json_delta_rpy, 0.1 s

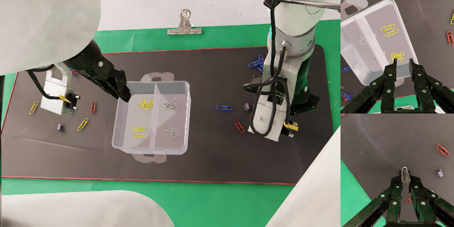R 384 -252 42, 0 2 -100, 38 92 2, 7. L 418 48 85, 0 -19 -98, 40 90 -17, 20. Camera 4 -205 865, 42 18 -89, 5 -98 -17

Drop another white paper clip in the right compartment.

{"right": {"position": {"x": 2.7, "y": 14.7, "z": 3.4}, "rotation": {"roll": 0.8, "pitch": 0.2, "yaw": 0.7}, "grip": 0.00}, "left": {"position": {"x": -1.9, "y": 7.0, "z": -0.7}, "rotation": {"roll": 0.9, "pitch": 0.0, "yaw": 0.0}}}
